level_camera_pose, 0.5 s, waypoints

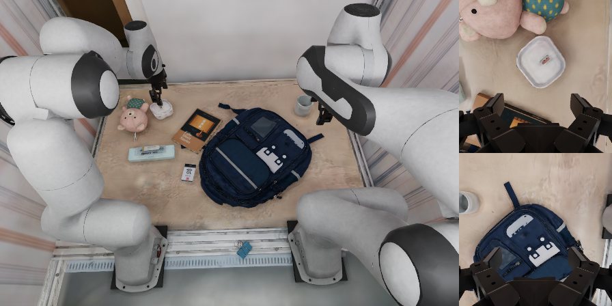R 260 639 499, 0 100 0, 3 0 -100, 85. L -304 815 733, 0 100 2, 11 -2 99, 85. Camera 951, -2 88 48, 100 2 0
R565660375500600500503500400085 L424704433500600502511498599085

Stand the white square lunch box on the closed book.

L428714442500600499471500596085
